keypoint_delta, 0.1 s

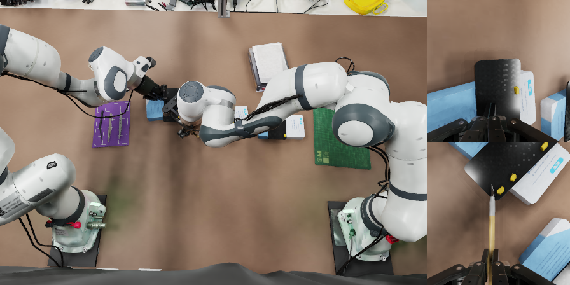R -85 1054 463, -6 99 9, 70 -2 72, 7. L -198 1073 616, 54 84 -1, 84 -54 -1, 1. Camera 1118, 0 93 36, 100 0 0

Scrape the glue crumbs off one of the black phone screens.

R501499501505499506495499496 L502508506503498499511494499
